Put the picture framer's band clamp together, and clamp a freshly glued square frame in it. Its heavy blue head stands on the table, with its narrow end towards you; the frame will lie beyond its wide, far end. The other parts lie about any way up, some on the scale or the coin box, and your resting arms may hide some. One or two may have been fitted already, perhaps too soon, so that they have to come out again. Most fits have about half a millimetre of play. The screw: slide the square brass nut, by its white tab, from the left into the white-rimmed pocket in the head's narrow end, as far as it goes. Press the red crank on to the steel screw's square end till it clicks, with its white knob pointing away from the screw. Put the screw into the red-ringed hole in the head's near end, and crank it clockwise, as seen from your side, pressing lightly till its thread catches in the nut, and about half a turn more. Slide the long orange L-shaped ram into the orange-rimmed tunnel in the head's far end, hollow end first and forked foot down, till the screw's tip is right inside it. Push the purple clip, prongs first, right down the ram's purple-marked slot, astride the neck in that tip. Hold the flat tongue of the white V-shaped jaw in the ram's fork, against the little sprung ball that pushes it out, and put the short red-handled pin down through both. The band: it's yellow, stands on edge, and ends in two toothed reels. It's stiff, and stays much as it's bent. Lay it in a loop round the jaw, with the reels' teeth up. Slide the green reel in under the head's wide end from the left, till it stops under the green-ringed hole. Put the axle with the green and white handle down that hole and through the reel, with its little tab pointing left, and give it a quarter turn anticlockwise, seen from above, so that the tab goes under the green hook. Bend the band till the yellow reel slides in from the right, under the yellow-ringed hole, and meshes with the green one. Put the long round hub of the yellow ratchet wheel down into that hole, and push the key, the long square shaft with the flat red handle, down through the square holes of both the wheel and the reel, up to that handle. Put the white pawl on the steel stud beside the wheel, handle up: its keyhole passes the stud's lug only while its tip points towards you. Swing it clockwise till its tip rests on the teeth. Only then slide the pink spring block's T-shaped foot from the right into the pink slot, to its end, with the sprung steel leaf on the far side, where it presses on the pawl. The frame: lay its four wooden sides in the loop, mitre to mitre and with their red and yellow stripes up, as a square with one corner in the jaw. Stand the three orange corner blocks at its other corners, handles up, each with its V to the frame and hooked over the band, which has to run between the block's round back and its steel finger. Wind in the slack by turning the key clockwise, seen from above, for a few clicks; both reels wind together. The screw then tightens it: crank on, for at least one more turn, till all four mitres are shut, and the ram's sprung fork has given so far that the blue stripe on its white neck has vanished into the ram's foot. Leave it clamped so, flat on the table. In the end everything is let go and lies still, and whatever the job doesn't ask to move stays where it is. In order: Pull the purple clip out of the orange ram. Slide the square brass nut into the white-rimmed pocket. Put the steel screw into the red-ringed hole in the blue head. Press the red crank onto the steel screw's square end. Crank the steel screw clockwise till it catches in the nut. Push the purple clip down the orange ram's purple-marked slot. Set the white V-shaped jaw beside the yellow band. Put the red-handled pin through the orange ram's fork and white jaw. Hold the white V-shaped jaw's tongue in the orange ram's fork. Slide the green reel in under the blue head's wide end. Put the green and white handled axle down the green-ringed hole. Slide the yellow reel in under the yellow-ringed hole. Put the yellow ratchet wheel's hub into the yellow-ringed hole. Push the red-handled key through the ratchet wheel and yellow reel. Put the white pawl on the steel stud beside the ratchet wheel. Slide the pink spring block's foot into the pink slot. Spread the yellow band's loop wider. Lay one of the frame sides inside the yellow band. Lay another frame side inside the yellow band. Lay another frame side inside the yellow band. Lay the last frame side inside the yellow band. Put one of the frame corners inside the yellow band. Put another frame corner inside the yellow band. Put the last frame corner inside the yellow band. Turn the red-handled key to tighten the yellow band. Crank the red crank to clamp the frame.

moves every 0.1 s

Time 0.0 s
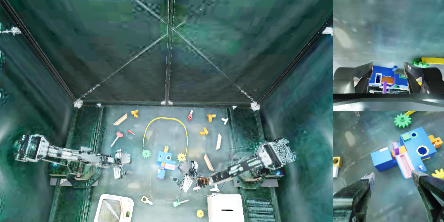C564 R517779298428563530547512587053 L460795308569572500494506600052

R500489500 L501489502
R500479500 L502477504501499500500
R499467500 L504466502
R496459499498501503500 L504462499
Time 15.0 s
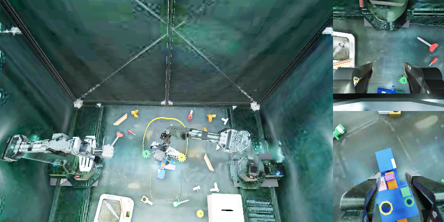C564 R499782309480576438408507539033 L423743308508600501500499600052

R504503502491492505500
R504502504491492506500
R504502503490490507500
R503501503491492506500
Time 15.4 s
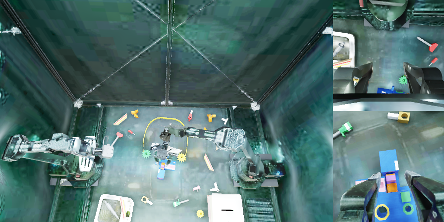C564 R500784308483568429404503527033 L423743308508600501500499600052

R503500503492494506500
R503499503492494507500
R503498503494496505500
R502497504496499502500
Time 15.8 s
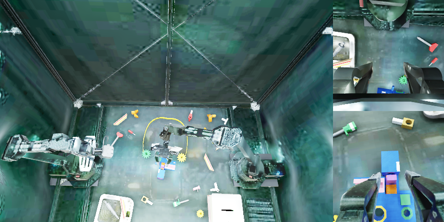C564 R500786308484563424402498520033 L423743308508600501500499600052

R502495504
R502495504
R502495504
R502495504
R502495504
R502496504
R502496504
R502496504
R502495504
R502495504
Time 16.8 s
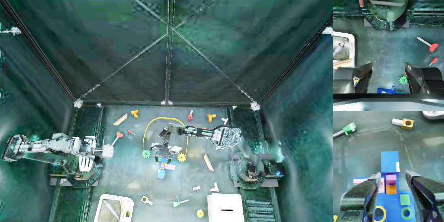C564 R500785309483562423402498520033 L423743308508600501500499600052

R502496503
R502496501
R501497500
R501498499
R502498499
R502498499
R501498499
R501498499
R501498499
R501498499
R501498499
R501498500
R501502497
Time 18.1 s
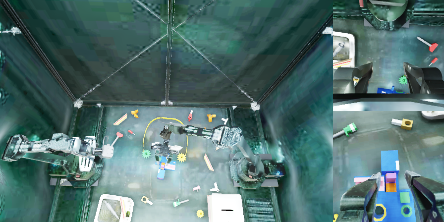C564 R500785309483561423402498520033 L423743308508600501500499600052

R500507496
R499506497
R499508496
R499510495
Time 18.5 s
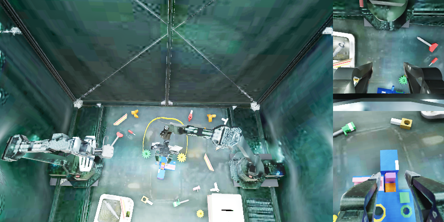C564 R500786309482561423402497521033 L423743308508600501500499600052

R499511493
R500514492
R500514491
R500515491
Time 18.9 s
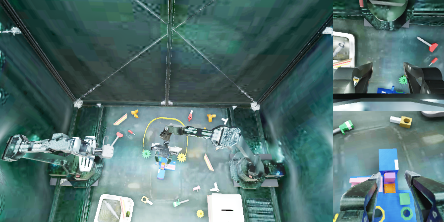C564 R499788309481561423402497521033 L423743308508600501500499600052

R501513492
R501510493
R501507494
R501507494
R501507494
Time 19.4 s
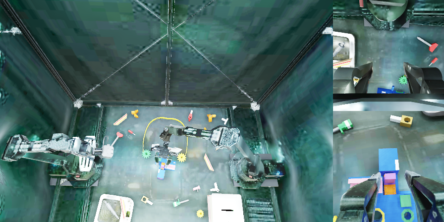C564 R499789308481561423402497521033 L423743308508600501500499600052

R501507494
R501505496
R501503497
hold
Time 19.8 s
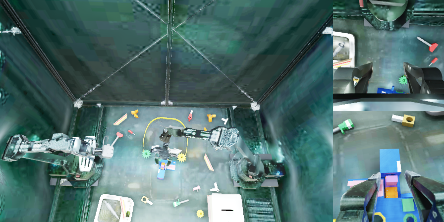C564 R499791307483561423402498520033 L423743308508600501500499600052

hold
R500500500500500499467
R500500500500500499467
R500500501500500499481
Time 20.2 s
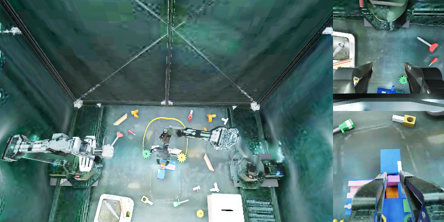C564 R500791307483561423402498520015 L423743308508600501500499600052

R500500501500500500485
R499500501500500500486
R499500501500500500486
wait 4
R499494501
R500490501
R499485501
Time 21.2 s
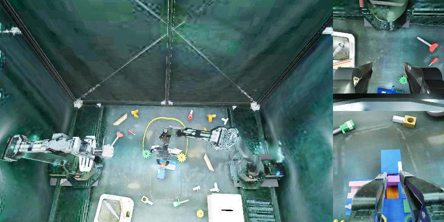C564 R500791306484561422402499520015 L423743308508600501500499600052

R499480501
R499476501
R499472501
R499476501
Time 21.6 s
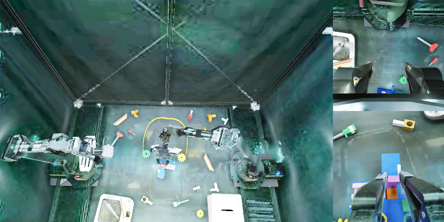C564 R500787306484560422402500520015 L423743308508600501500499600052

R500483501
R499488502
R498489502
R498489502
R498489502
R498490502
R498490502
R498490502
R498490502
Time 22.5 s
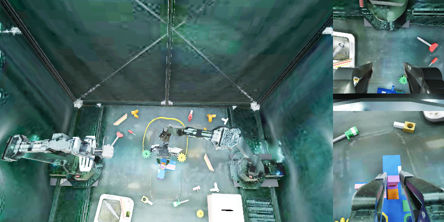C564 R500786306485560422402500520015 L423743308508600501500499600052

R498490502
R498491502
R499494502
R499497502
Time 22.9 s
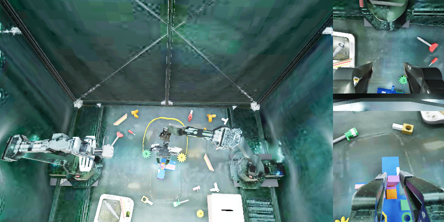C564 R500784306484561422402499520015 L423743308508600501500499600052

R500498501
R500498501
hold
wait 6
R502493499501499498490
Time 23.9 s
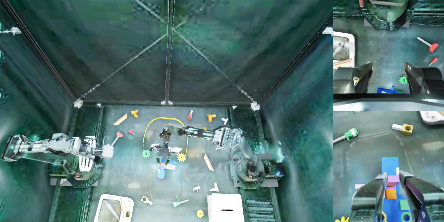C564 R500783306484561422402499520015 L423743308508600501500499600052

R504485495502499496490
R510487488507496492490
R515494479510493489490
R518503474512491487490
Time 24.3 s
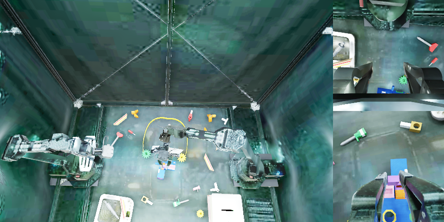C564 R504780303493568427402509517015 L423743308508600501500499600052

R520506475514491487490
R520509479515492488490
R521510481516492488490
R522512484517492488490
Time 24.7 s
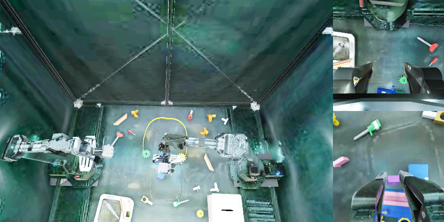C564 R510783296510580441403521512015 L423743308508600501500499600052

R523513486518492489490
R523513487518492490490
R522512489519492491490
R521511491520493492490
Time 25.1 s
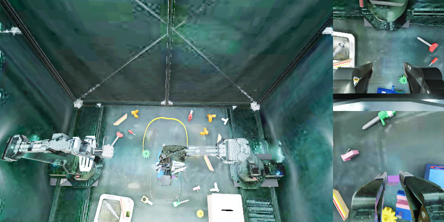C564 R517787292523589462405530511015 L423743308508600501500499600052

R520510493520493493490
R518510495520493494490
R517510496521493495490
R515508497521493497490
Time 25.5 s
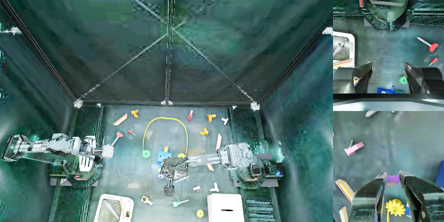C564 R522790291531594486406533513015 L423743308508600501500499600052

R514507498521492498490
R511506499521492500490
R509506499521492501490
R508506499521492502490
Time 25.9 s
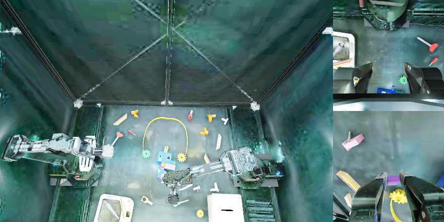C564 R525791290531595509406530515015 L423743308508600501500499600052

R506505499521492503490
R504504498521492505490
R502504498520491506490
R499504497519490507490
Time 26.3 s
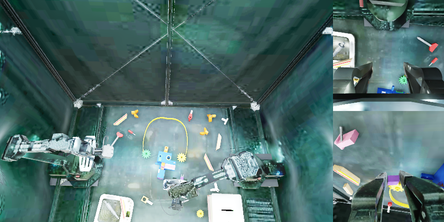C564 R526792289523590536403519514015 L423743308508600501500499600052

R498505496519490508490
R497508494518490510490
R497512493518489510490
R497516495513491506490
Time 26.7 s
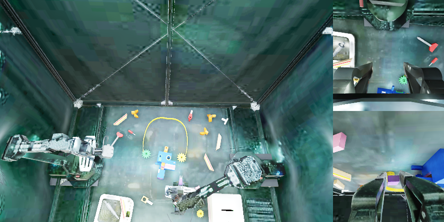C564 R525792287508585553400504508015 L423743308508600501500499600052

R499519497508494502490
R501518500505497500490
R502517501504497499490
R502517499504497499490
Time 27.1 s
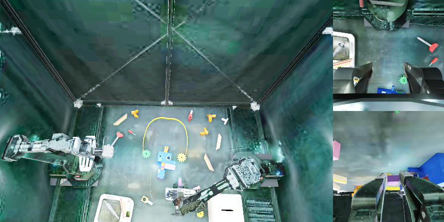C564 R524796287503582558400500505015 L423743308508600501500499600052

R502517499504497499490
R503517499504497499490
R503514500503497498490
R503511499503497498490
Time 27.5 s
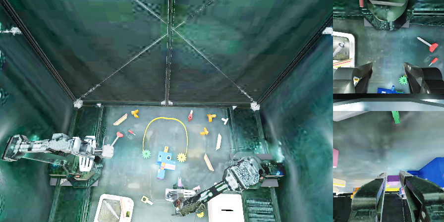C564 R524798286501581559400498504015 L423743308508600501500499600052

R503509500503498497490
R504509500503498497490
R503509500502498497490
R503508500502498498490
R503508500502498498490
R503508500502498497490
R503508500502498498490
R503508500502498498490
R503508500502498498490
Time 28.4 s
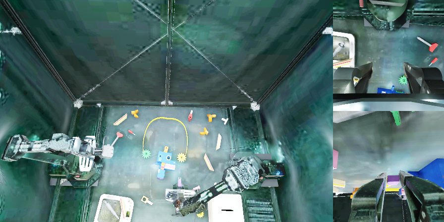C564 R524798286501581559400498504015 L423743308508600501500499600052

R503508500503498497490
R503508500503498497490
R503507500502498498490
R502507500502498498490
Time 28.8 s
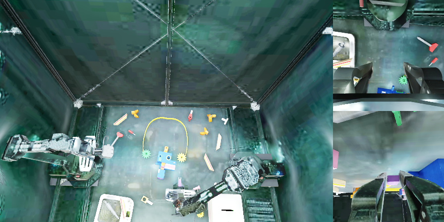C564 R524799286501581559400499504015 L423743308508600501500499600052

R502507500502498498490
R502507500502498498490
R502507500502498498490
R502507500502498498490
R502507500502498498490
R502507500502498498490
R502506500502498498490
R502504499
R502502500
